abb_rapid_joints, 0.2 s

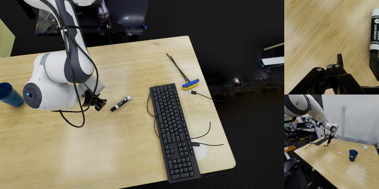R joints 1 60 4 -69 19 107 39, 638 138 86, -38 35 -86, 71 71 -3, 44. Camera 995 311 820, -45 1 -89, 2 100 1
MoveAbsJ [1.3,59.5,4.5,-69.4,18.7,106.7,39.3], vmax, fine, tool0;
g_MoveTo 43.8;

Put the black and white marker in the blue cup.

MoveAbsJ [1.0,65.9,6.7,-61.6,21.8,104.3,42.0], vmax, fine, tool0;
g_MoveTo 43.7;
